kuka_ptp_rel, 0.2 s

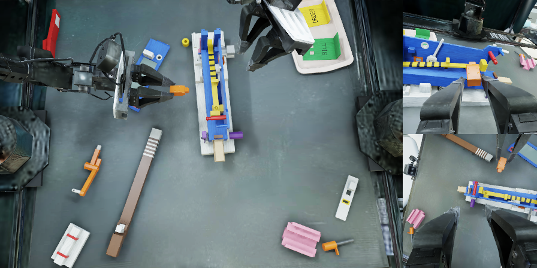R joints -28 -6 -2 35 81 -38, 68 -76 313, -38 48 -79, 92 26 -28, 29. L joints 30 4 60 41 -63 -31, 82 69 141, -10 -99 -13, -97 7 25, 17. Camera -199 8 874, 24 0 -97, -4 -100 -1

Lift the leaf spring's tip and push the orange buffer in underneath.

R: PTP_REL {A1 -1.18, A2 2.68, A3 -3.82, A4 -0.89, A5 3.08, A6 -5.10}
R: GRIP(29.3)
L: PTP_REL {A1 4.23, A2 1.34, A3 -1.67, A4 3.12, A5 1.76, A6 3.35}
L: GRIP(0.0)
